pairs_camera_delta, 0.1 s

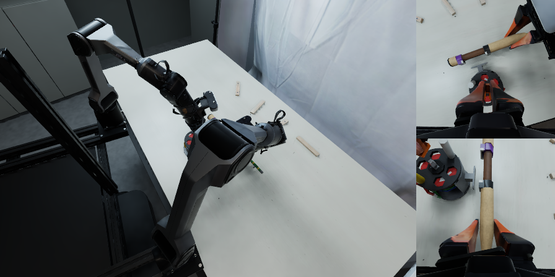R 118 36 766, -28 22 93, 83 -43 35, 26. L -19 -34 741, 34 48 81, 24 79 -57, 7. Camera 688, 1 -61 -79

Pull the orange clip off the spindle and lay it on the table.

R: position x=+9 y=-1 z=-3 rotation rx=-0.1 ry=+1.7 rz=+0.7 grip=-26 | L: position x=-20 y=+19 z=-17 rotation rx=-1.0 ry=+7.0 rz=+9.9 grip=-7
